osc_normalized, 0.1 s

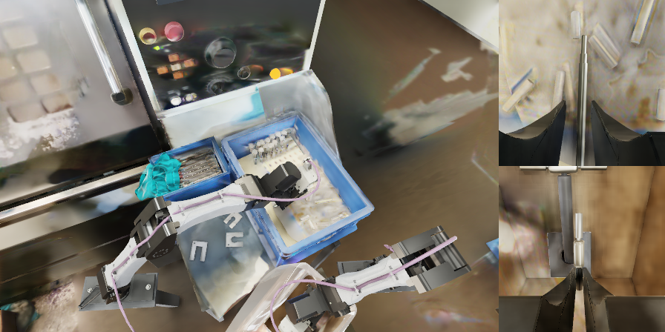R -72 -182 61, -17 19 -97, 76 65 -1, 7. L 244 -147 193, 30 -64 -71, -91 -41 -2, 25. Camera -96 4 1068, 46 -2 -89, -6 -100 0

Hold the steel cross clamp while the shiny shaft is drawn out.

[0.000, 0.000, 0.000, 0.000, 0.000, 0.000, 1.00, 0.002, 0.000, 0.004, 0.000, 0.000, 0.000, 0.40]
